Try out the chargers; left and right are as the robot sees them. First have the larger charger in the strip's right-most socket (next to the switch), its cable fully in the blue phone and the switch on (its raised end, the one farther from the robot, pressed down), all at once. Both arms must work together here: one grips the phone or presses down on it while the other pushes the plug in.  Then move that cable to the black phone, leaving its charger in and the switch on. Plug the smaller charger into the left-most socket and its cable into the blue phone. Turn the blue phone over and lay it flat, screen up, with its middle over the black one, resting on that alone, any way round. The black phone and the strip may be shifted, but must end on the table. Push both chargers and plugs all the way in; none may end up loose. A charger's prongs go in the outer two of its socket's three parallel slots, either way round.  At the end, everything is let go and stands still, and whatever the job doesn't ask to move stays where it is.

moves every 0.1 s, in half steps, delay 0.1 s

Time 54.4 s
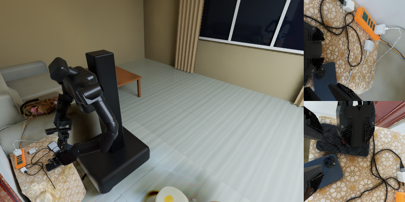C530 R316752479478590463425509565050e301687581 L309751462428557539547498588000e433681452

R458488523485502515500 L515504521505466487500
R458492523485502515500e501480553 L511498524505466487500
R456492522487502516500e503480549 L513500525507466488500
R451496523487504514500 L512500523507466490500
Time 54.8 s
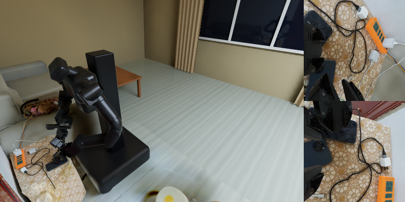C530 R305750482466582453425506566050e299682591 L312752465426563522523492597000e438682462

R445498518487504516500 L515504521505466487500
R440502518487504516500 L514502523505466487500
R438508519487504516500 L512500523507466488500
R434512518487504516500 L514502523507464488500
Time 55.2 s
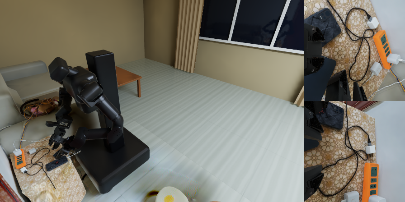C530 R293748485455571445426505567050e298678598 L314753469428569506497488599000e439684476

R437514516489504515500 L513502521505464489500
R434514518489504515500 L514502523505466487500
R433512515487504516500 L515504521505466487500
R430514516489504517500e515500511 L513502521505466487500
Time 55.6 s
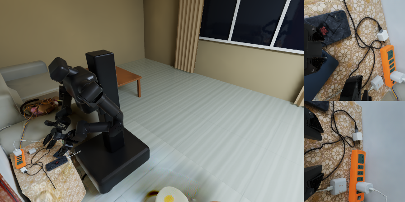C530 R279749486446558439427504568050e297675602 L316753473435575490470487595000e436685492

R432516517489504515500e519504506 L516504524505464487500e481492559
R430516516487506514500 L514502523507464490500e482492549
R437516515489504515500 L513506525507470490500
R460512511494502508500 L509504519506482492500
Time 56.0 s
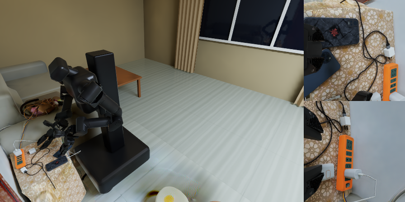C530 R264750488438545435428502570050e299676602 L319754476446581477446488583000e431684505

R468510508495502507500 L506502516505484493500
R466504503492502508500 L509504510503482493500e494500504
R467506506494504508500 L507504514502484494500e500502496
R472504505497502507500 L505504509500490496500
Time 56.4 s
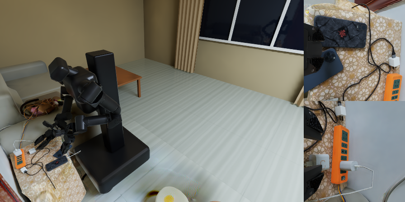C530 R257752490435538434429501571050e300677601 L320754478454584472434489575000e428683511

R480506502497502503500 L505502509502492496500
R483504504497502503500 L505502509503492497500
R487502501497500503500 L506502507502492496500e503506484
R486504503498500504500 L504502506502494496500e504508480
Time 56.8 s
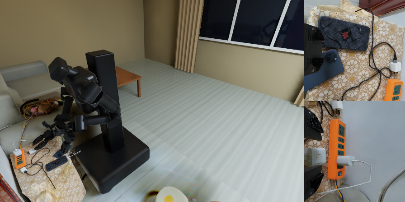C530 R253752490433534434430501571050e301679599 L321754480458586470429490570000e427683511

R484502502498502504500 L501502503501496498500
R487502501497502503500 L503502503501494498500
R494502499 L503502503
L505502504e506504485
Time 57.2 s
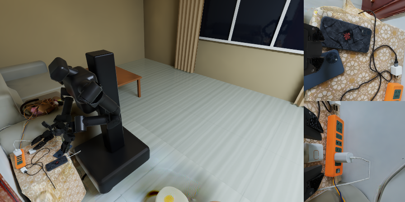C530 R250752491432531434430500572050e301680598 L321755480460586469427491567000e427684509

L506502502e507506483
hold
hold
hold
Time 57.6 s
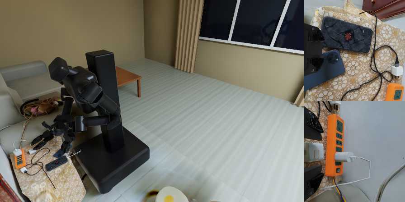C530 R250753491432531434431500572050e302680598 L321755480461586469426491567000e427684508

hold
hold
hold
hold
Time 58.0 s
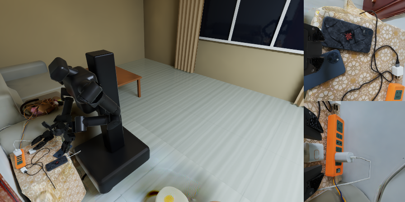C530 R250753491432531434431500572050e302680598 L321755481461587469426491567000e427684508

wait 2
R499514497500498500500 L492502509499492497540
R496528494 L486506518501484494540
R492534494502498501500 L476508536504476491540e459522474
R491528492 L473508534502474490540e453528458
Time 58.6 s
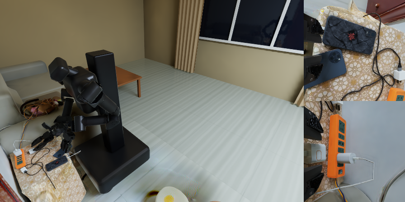C530 R249756490433531433430501571050e303681595 L321756483468588466420494559031e424685509

R491516496 L474504526502488496540
R495508496 L479504519501490498535
R495508496 L484504517500484496522
R495506496 L481504520502488496511e461516468
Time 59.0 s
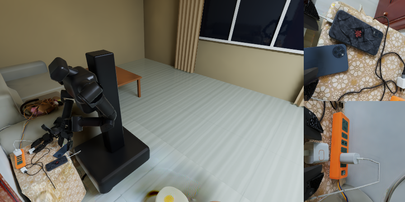C530 R248759488433531433429500571050e303683592 L317758488477590463412497548076e417688503

R496504498 L482502516502490496500
R496504498 L487502510499492497500
R497504497 L486500512501494498500
R496504498 L486500512501492498500
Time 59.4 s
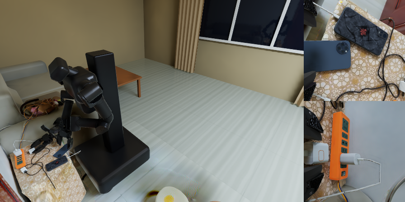C530 R247760488433531433429500571050e303684591 L315758491483591462409500541083e410691499

R498502499 L485500511499492497500
R498502499 L487500510499496497500
L490498504
L495498502
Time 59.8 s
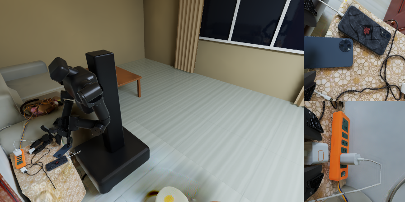C530 R247760487433531433429500571050e303684591 L314759493486591461407502537083e405692495

hold
hold
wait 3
R500500500500498500460
R500500500500498500460
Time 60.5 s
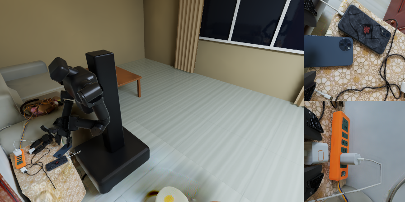C530 R247760487433531433429500571047e303684590 L313759493486591461407502537083e405692494

R499500502500500500460
R499500502500500500460
R499500502500500500460
R499500502500500500460
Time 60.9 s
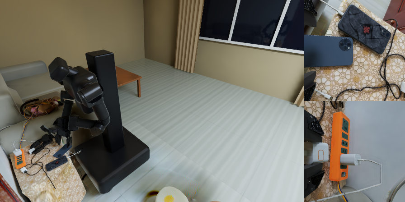C530 R247760487433531432429500570042e302683591 L313759493486591461407502537083e405692494

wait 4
R501486498507500494490
R502472496513500486490
R505452487517498481490
R510440481521496476490
R511438474522490479490
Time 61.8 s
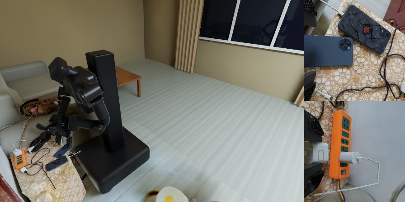C530 R247757488438548438430500571042e295677597 L313759493486591461407502537083e405692494

R510440467522486483490
R509454463523482488490
R512464462520476489490
R510472465520474489490
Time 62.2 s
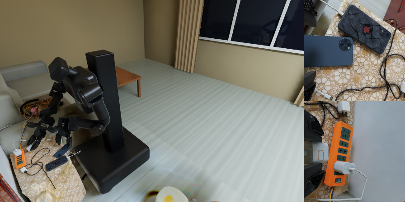C530 R251749484452567443422498563042e283669597 L313759493486591461407502537083e405692494

R507474468522474490490
R508474466522476490490 L498506499502500501500
R508474466522476490490e468500443 L496512500
R510478465520474489490 L496514500501498503500
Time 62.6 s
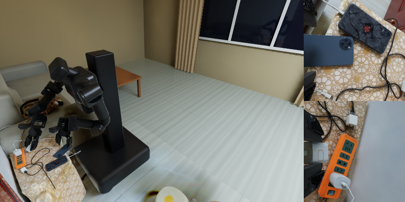C530 R254746479470580449412496546042e274666589 L313759493486591461407501537083e405692494

R508478466520476489490 L496514500
R502480470523476492490 L497512501
R504484469523474492490 L497510501
R498486473524474495490 L497508501
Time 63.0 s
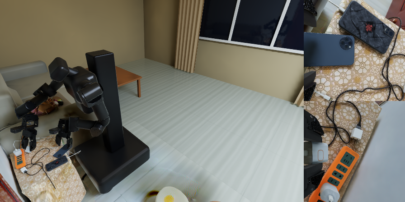C530 R257743474486590459404498528042e268665574 L312762493485591462407500536083e404692494

R493490475523474497490 L499506502
R487494479523474501490 L500506500
R485496483524474506490 L500506500
R485496483524472506490e473438419 L500506500
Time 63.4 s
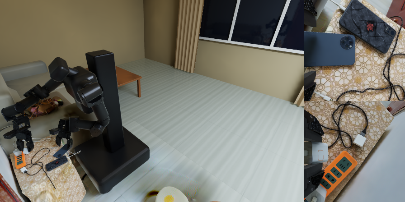C530 R256742470494596474400497509042e263659556 L312763493485591462407500536083e404692493

R485498485524470506490e475428420 L498506499e497502488
R473498486523470508490 L498508499e495502485
R479500489523472508490 L501508498
R479500489523472508490 L503508499
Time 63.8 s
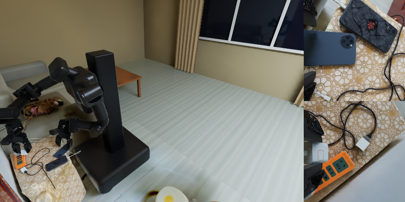C530 R254743467496599489401495487042e260648539 L312764493485591462407500536083e403692492

R481500488524472506490 L503508499
R477498488525472508490 L501506498
R475498487524472510490e531454422 L501506498
R474498489522472509490
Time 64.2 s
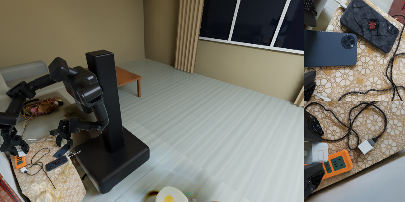C530 R252743464494600505406497466042e264639524 L312766493485591462407500536083e403692492

R470498489524472510490
R472508490523472508490 Le499502487
R475514487519476506490 Le498502484
R475510494515484506490
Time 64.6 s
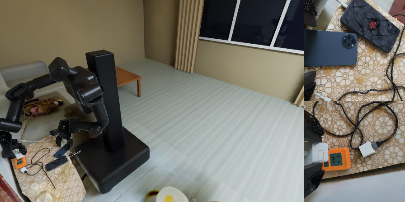C530 R249744461488597519415500447042e272635511 L312766493485591462407500536083e402692491

R483512493508492506490
R491514496506496502490e520530493
R494516498504496502490e516532498
R502518494503496499490
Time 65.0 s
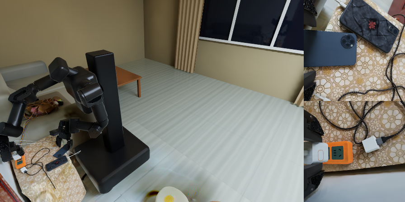C530 R245746460483596524419501441042e279640507 L312766493485591462407500536083e402692490

R501514494504496500490
R505516493503498497490
R509516495
R506508496
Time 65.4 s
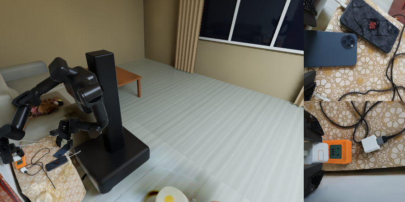C530 R244749460482595527421503438042e282648508 L312766493485591462407500536083e402693490

R504502495
R503500497
R503500497
hold
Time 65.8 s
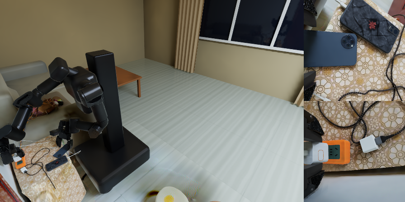C530 R244750460483595527421503439042e282650508 L312766493485591462407500536083e402693490

hold
hold
hold
hold
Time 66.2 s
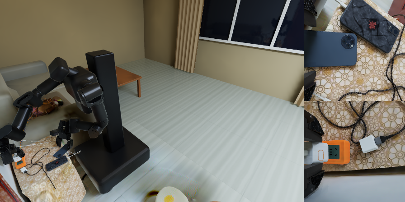C530 R244750459483595526421503439042e283650508 L312766493485591462407500536083e402693490

hold
R502502501
R502504501499502502490
R504508502
R506512501
R506514502
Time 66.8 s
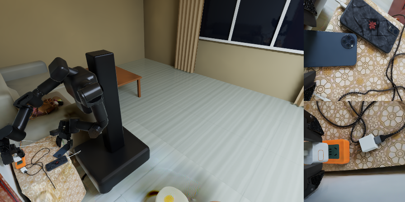C530 R244750459482595526421502439042e283651509 L312766493485591462407500536083e402693490

R506516502
R506516502
R507516505
R508520506
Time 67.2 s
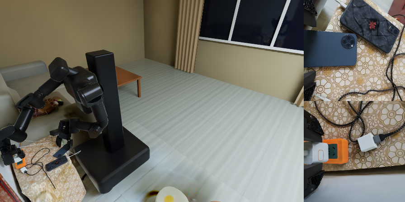C530 R244752459482595525421501439042e284654509 L312766493485591462407500536083e402693490

R500500500500500500490
hold
hold
hold
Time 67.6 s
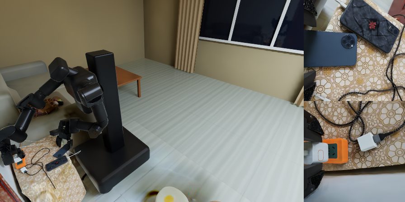C530 R244752459482595525420501440042e285654510 L312766493485591462407500536083e402693490

R503496503
R507488505
R503490503
R496494498
R496498500
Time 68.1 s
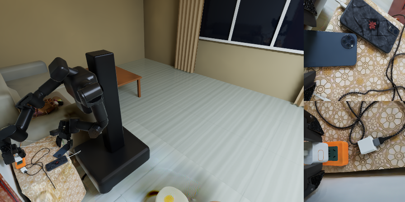C530 R246751460482595525421501439042e283654511 L312766493485591462407500536083e402693490

R496498500
R496498500
R496498500
R496498500
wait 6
R502502501
R504504502501502498490
R504508502
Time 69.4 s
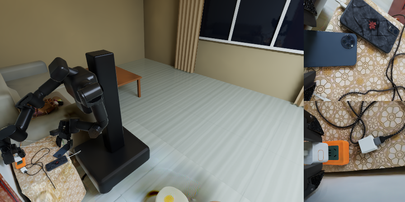C530 R245750460482595525420501440042e283654511 L312766493485591462407500536083e402693490

R506512501
R510514502
R510516502
R508516501
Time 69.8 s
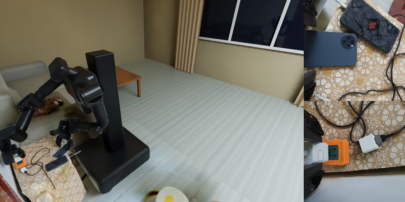C530 R245752460482595526420501440042e284655511 L312766493485591462407500536083e402693490

R509516504
R508516506
R508516506
R510518507
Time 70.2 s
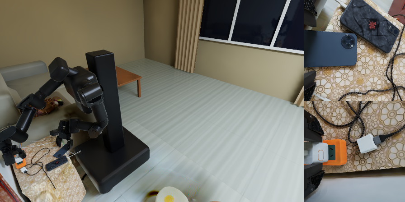C530 R245754460482595525420501440042e285655510 L312766493485591462407500536083e402693490

R510520507
R512522507
R510518507
R510522507
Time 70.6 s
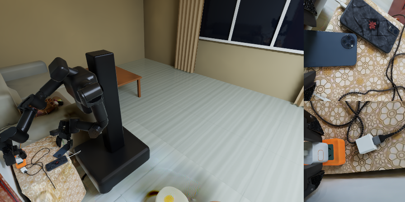C530 R245755460482595524420500440042e285656511 L312766493485591462407500536083e402693490

R500500500500500500490
R500500500
hold
hold
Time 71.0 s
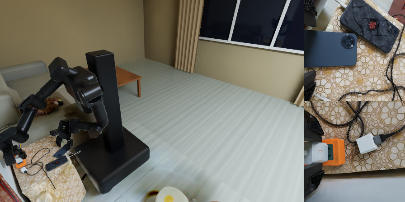C530 R245755461482595525420500440042e285657511 L312766493485591462407500536083e402693490

hold
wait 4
R501500498500500500514 L500500500500500500460
R501500498500500500510 L500500500500500500460
R500500500500500500508 L500500500500500500460
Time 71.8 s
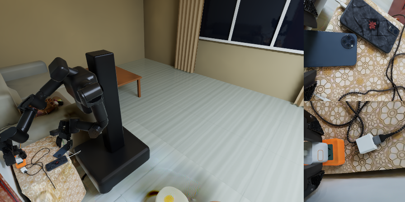C530 R245755460482595524420500440045e286657511 L312766493485591462407500536075e402693490

L500500500500500500460
L500500500500500500460
L500500500500500500460
hold
